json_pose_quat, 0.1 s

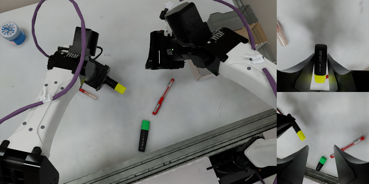R 359 -128 145, 46 35 -81, -9 -89 -44, 50. L 396 37 60, 25 -10 -96, 62 -75 24, 23. Camera 142 4 753, 24 -9 -97, -34 -94 0
{"right": {"position": [0.359, -0.128, 0.145], "rotation": [0.207, -0.947, 0.099, -0.223], "gripper": 0.050}, "left": {"position": [0.396, 0.037, 0.060], "rotation": [0.092, 0.930, 0.342, 0.101], "gripper": 0.023}}

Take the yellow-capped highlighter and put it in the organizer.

{"right": {"position": [0.355, -0.120, 0.145], "rotation": [0.217, -0.948, 0.090, -0.215]}, "left": {"position": [0.409, 0.003, 0.100], "rotation": [0.235, 0.928, 0.269, 0.107], "gripper": 0.000}}
